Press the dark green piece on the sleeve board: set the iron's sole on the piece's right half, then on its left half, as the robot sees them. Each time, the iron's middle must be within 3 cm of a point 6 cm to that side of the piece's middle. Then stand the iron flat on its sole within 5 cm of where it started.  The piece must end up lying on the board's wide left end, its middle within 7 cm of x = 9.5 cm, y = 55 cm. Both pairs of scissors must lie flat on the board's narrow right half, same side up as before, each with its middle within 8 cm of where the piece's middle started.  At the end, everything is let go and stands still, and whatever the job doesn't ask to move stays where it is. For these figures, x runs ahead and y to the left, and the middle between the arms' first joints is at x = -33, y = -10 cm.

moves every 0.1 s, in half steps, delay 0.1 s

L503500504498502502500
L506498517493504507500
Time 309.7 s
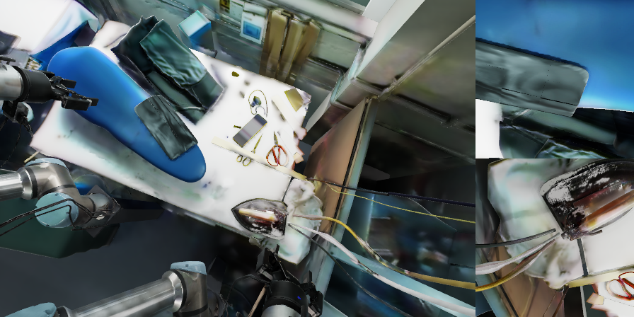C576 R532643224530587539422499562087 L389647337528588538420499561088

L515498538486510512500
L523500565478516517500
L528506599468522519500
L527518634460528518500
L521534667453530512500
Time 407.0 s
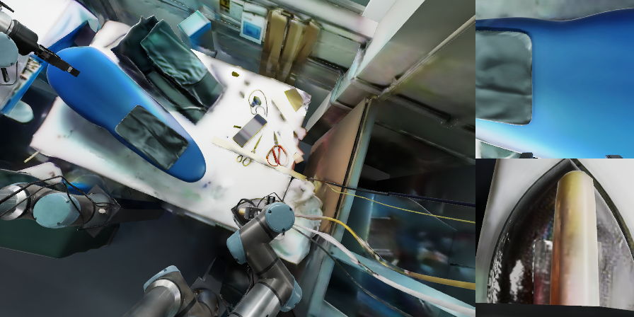C576 R526725248500600500517500598074 L360663367535594496423531556050

hold
hold
hold
R500500500500500500460
R500500500500500500460
R500498500500500500460
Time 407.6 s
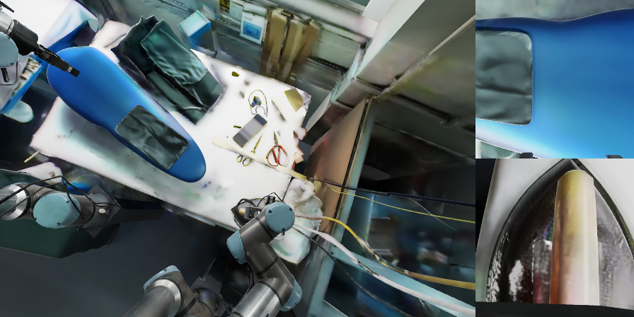C576 R526726248500600500517500598074 L360663367535594496423531556050

hold
R500498500500500500460
R500498500500500500460
R500498500500500500466
R500498500500500500466
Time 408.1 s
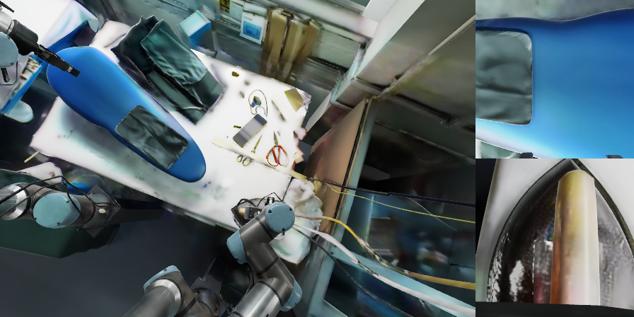C576 R526726248499600500517500598032 L360663367535594496423531556050

R500498500500500500470
R500498500500500500470
R497490506502502500470
R489466522503504504490
R474432544505506509490
R450390565508510515490
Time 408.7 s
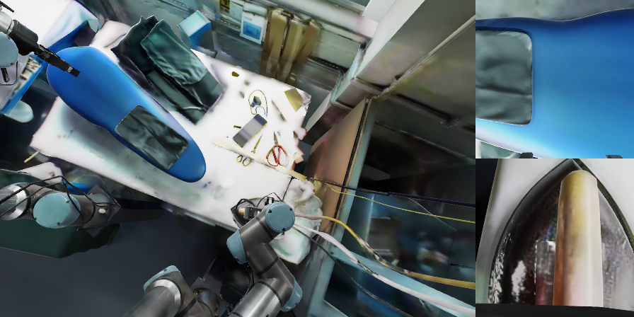C576 R525724248499600500517500598030 L360663367535594496423531556050

R428352579509512521490
R405322584508514525490
R388304578508516527490
R378302565506516527490
R384320550504516526490
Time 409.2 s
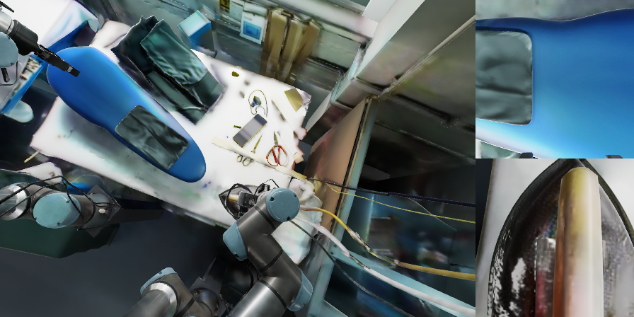C576 R515703259488599504523499597030 L360663367535594496423531556050

R404358533503512520490
R434404521502508512490
R461442511501506508490
R479470507
R490484503
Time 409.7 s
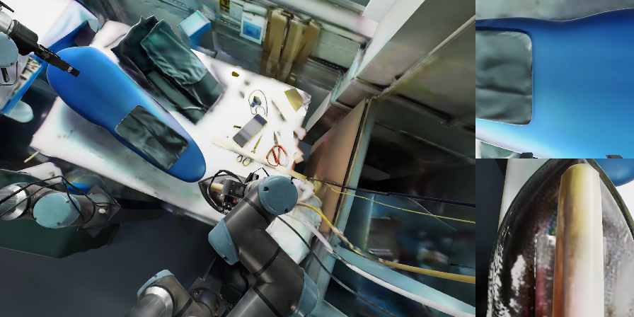C576 R502684264479598506528500596030 L360663367535594496423531556050

R494492503
R498496502
hold
hold
hold
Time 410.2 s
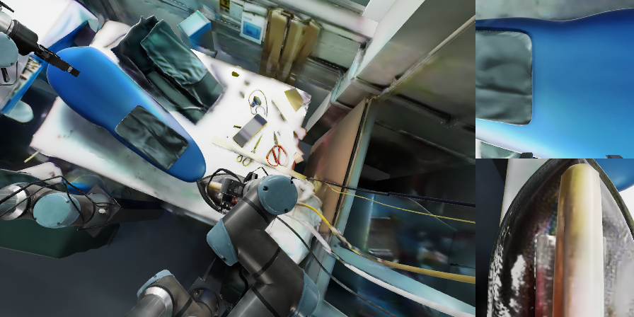C576 R501682264478597507529500596030 L360663367535594496423531556050

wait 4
R497500505
R490500516498502498490
R477498536497504496490
R460498560495510497490
R439496585493514495490
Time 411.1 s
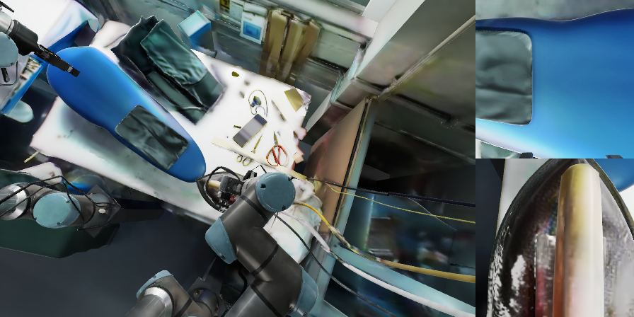C576 R500682266479598506530500595030 L360663367535594496423531556050

R416496607493518495490
R392496626493520493490
R368498639495522493490
R345500647495524493490
R322502648497526492490
